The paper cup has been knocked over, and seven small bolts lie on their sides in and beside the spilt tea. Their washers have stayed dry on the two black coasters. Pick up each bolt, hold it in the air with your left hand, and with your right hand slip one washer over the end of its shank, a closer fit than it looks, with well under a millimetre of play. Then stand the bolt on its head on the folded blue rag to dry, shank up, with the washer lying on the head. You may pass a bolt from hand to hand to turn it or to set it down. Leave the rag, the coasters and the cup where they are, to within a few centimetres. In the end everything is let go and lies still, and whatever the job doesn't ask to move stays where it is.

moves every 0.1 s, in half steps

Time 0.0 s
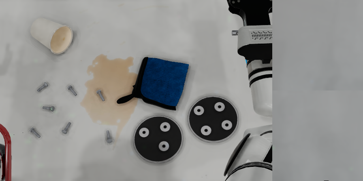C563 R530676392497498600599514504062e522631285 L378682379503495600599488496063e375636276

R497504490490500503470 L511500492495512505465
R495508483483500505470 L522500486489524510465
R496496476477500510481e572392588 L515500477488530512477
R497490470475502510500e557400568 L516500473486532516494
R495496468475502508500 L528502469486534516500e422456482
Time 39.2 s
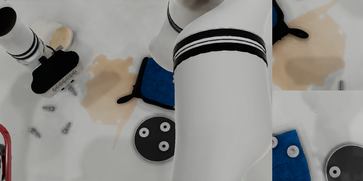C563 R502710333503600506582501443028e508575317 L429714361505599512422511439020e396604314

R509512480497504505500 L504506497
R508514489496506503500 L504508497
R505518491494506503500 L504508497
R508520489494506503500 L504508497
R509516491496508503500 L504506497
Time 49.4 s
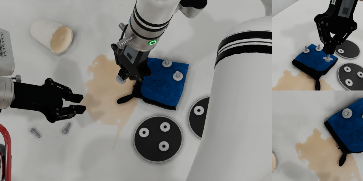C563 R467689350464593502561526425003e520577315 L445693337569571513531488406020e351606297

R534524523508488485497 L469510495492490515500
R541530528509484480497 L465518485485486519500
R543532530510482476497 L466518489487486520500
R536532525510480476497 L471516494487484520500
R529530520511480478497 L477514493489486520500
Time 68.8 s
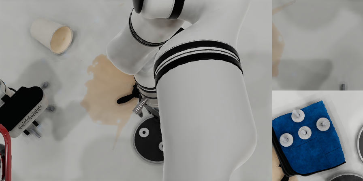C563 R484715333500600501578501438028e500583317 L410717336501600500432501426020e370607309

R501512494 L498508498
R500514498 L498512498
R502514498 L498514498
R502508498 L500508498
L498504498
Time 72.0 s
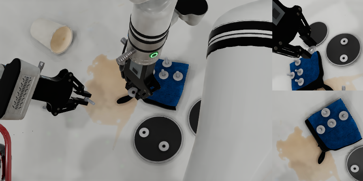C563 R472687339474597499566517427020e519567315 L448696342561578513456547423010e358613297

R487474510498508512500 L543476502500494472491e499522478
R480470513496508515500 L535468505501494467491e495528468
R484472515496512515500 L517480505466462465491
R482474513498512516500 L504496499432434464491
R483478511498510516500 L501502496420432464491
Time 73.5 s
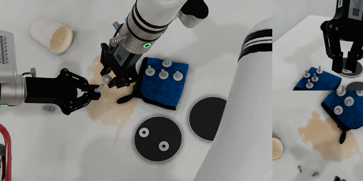C563 R460680343452588500550527418020e528572313 L454691342581555517521500402010e359623286

R494504501
R496502503
R498500502
hold
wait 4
R494512499
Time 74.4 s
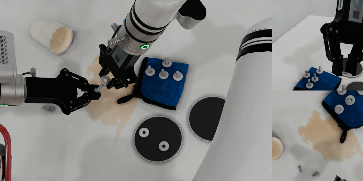C563 R460681343452588500550528418020e527573313 L454691342581555517521500402010e359623286

R488520498
R487520494
R491514493
R495512497
R496508503
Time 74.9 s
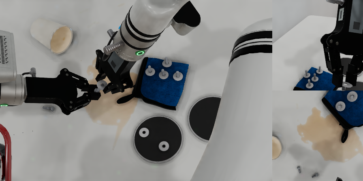C563 R457684343452588501550528418020e525575314 L454691342581555517521500402010e359623286

R495504507
R498504500
R501506494
R502506498
R501504504
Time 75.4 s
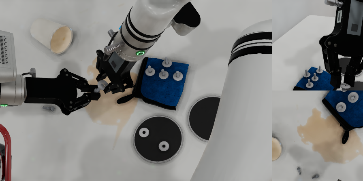C563 R457685343452588500550528418020e525576314 L454691342581555517521500402010e359623286

R498502502
R498504498
hold
hold
hold
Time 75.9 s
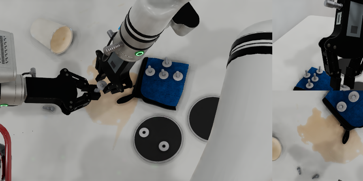C563 R457685343452588500550528418020e524577314 L454691342581555517521500402010e359623286

hold
R496504499
R491508497
R494508499500500500514
R494504501
R498502500
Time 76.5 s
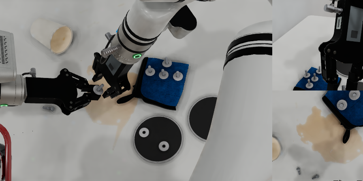C563 R456687343452588500549528418032e523578315 L454691342582555517521500402010e359623286

R500500500500500500493
R500500500500500500467
R500500500500500500469
R500500500500500500484
hold
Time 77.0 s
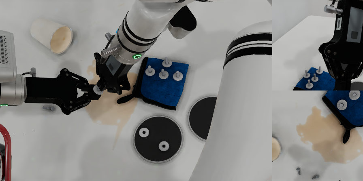C563 R456687343452588500549528418003e523578315 L454691342582555517521500402010e359623286

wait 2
L500500500500500502514
L498500500500500502511
L496498501500502500509
L494498501
R521500507503494493497 L474500500491494505500
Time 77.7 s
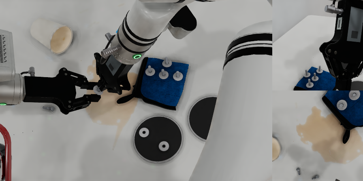C563 R456687343452588500550527418003e523577315 L453691342581556516521498402020e358622287

R542498512506490487497 L449502500484488513500
R562506521509488480497 L436514508483486519500
R566514522509486480497 L437524514481486519500
R543512516506490487497 L461516510490492512500
R541516514506490487497 L467518509490490512500
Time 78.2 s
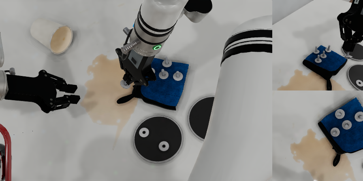C563 R469689347465594502562525425003e522575315 L441695343572568515533486407020e353614291

R549522513509486482497 L464530505480486517500
R553526514509486480497 L461530512481484519500
R543522514509484480497 L466524515483482519500
R536522513511484480497 L479514509462454514500
R532522513511484480497 L493502509443426511500
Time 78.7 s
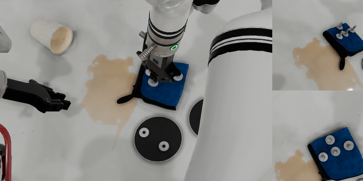C563 R482696350482598507574518435003e517574316 L434702343558581511563465430020e355607299

R526522510509484480497 L502492512443416509500
R524522509509484480497 L502490512447414508500
R517520507511482480497 L502492510449410508500
R513520506511482480497 L502492510451410510500
R507520505509482480497 L503492508455408509500
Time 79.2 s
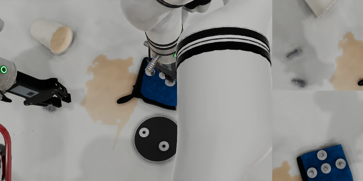C563 R489701352499599514584509447003e507574317 L433701344542590509587457524020e363594311

R505520503509482480497 L503494506455406511500
R500520502509484480497 L505496503459406510500e542490520
R496518499507484483497 L507496503461404512500e539500514
R491520497505488491497 L490514498474438518500
R493522497502494498497 L484522500487470520500
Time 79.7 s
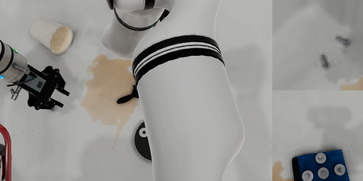C563 R490706353509597521590501456003e493577316 L432702345525597505546484587020e374591316

R498514498 L492514501496488511500
R500514500 L494512499496488511500e520522499
R502514500 L486516502492482515500e528528500
R502512498 L487518494492486513500
R502510498 L493514495494488513500
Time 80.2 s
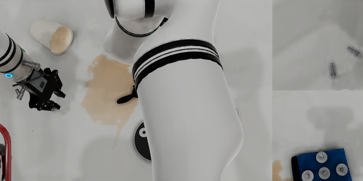C563 R490709353509597521590501456003e493580316 L429706346513599503535493593020e381595317

R500508500 L496512501496486513500
R502508498 L496514499496484515500
R502506498500500498514 L497514496496484515500
R502504500500500498511 L500514498496484515500e544524495
R500502500498498500509 L501510496498488510500e533524493
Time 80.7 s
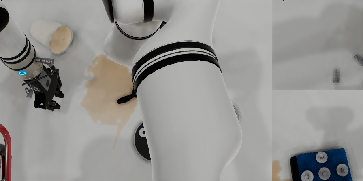C563 R489710353510597521590500457013e493581316 L427709346501600501522499598020e390598317

R500500500 L499508492499496506500
R506500499 L499504496
R504500499
hold
hold
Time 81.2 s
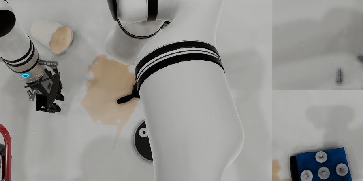C563 R490710352509597520590500457013e494581316 L427709345499600500521500598020e392599317

hold
hold
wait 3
R500480500 L494504503
R500460500 L486510504
R492460475496506503515 L482514503
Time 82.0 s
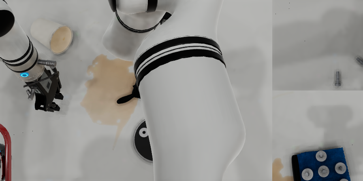C563 R489706351509598519590500456016e494577316 L426710346499600501521500598020e392599317

R488472445493512505515 L484516500
R489486453493508505510 L490510500
R489498457495508505500 L491510497
R485510444493510505500 L492512499
R483516426489510506500 L492514499
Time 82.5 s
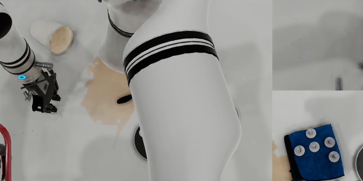C563 R486705338506599512585502448027e491572315 L424713347499600501521500598020e391601316

R481522432489510506500 L494514499
R487526439491508505500 L493512497
R488526447492508503500 L493510497
R493524455492506503500 L494510499
R494514475 L496508499
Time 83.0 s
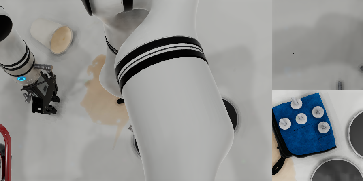C563 R483710326502600505582501443027e489575315 L423715347499600501521500598020e392603315

R499516482494506503500 L497508496
R498520484494508503500 L497510496
R502520486494508503500 L496510499
R500516486494506501500 L496508499
R500514488496506501500 L498508498
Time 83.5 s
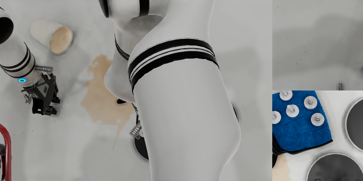C563 R482714323500600501579501439027e492578315 L423716347499600501521500598020e392604315

R501510492 L499506496
R501512494 L499510496
R499516496 L497514496
R499516496 L499514496
R501508496 L501508496
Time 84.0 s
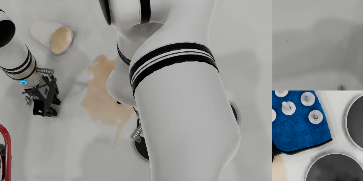C563 R482717322500600501578501438027e492581315 L422718347499600501521500598020e393605314

L501504496
hold
hold
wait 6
R500502500 L500502500
R500504500 L500504500
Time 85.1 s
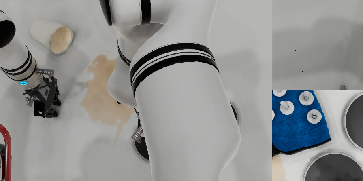C563 R483717322500600501578501438027e492582315 L423719347499600500521500598020e394606314

R498504500498500500486 L500504500500502500480
R498504500498500500486 L500504500500502500480
R502502498500500500490 L498502500500500500491
R502502498500500500494 L498502500500500500491
R502502498500498500494 L498502500500500500491
